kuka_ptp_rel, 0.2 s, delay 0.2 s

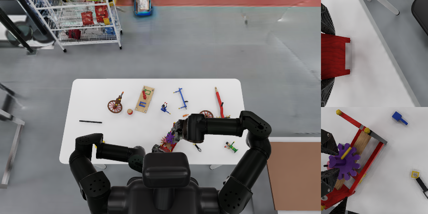R joints -87 -40 99 -124 126 -64 -23, 339 -55 102, -2 26 -97, -100 -8 0, 25. L joints -56 37 -103 -128 -82 -16 -72, 274 -15 37, 43 -25 -87, 50 86 0, 74. Camera 29 1 1346, 37 1 -93, 1 -100 -1

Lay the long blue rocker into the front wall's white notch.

R: PTP_REL {A1 -1.04, A2 -0.68, A3 -0.35, A4 -0.68, A5 -0.52, A6 -0.29, A7 -0.81}
R: GRIP(25.5)
L: GRIP(32.8)
